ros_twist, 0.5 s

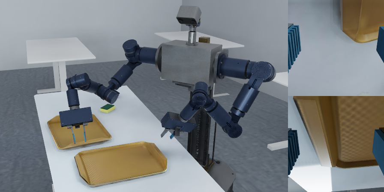R 664 -318 118, 33 46 -83, -77 64 5, 47. L 386 31 122, -10 -58 -81, 73 -59 33, 48. Base. Head 0 52. Camera 1663 722 870, -79 -51 -34, -55 84 0

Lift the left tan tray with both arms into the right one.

right_twist: {linear: {x: 0.000, y: 0.000, z: 0.000}, angular: {x: 0.00, y: 0.00, z: 0.00}}
right_gripper: {position: 0.047}
left_twist: {linear: {x: 0.000, y: 0.000, z: 0.000}, angular: {x: 0.00, y: 0.00, z: 0.00}}
left_gripper: {position: 0.047}
cmd_vel: {linear: {x: 0.050, y: -0.004}, angular: {z: 0.059}}
head: {pan: 0.00, tilt: 0.00}
